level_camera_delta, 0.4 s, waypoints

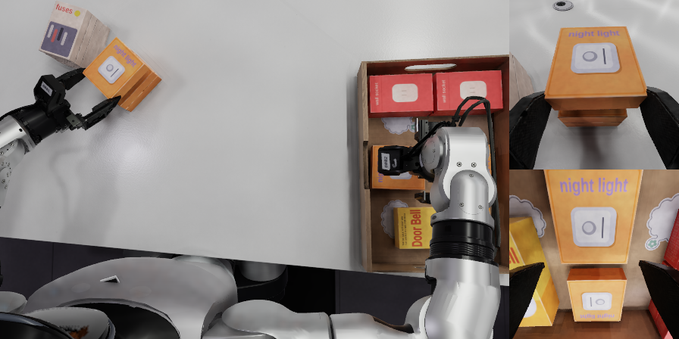R 160 685 50, 0 100 -2, 4 2 100, 77. L -335 662 184, 63 48 61, 71 -3 -71, 63. Camera 740, -13 99 7, 99 13 0

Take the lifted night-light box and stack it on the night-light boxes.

R500530500500501499501 L499519501501500502487
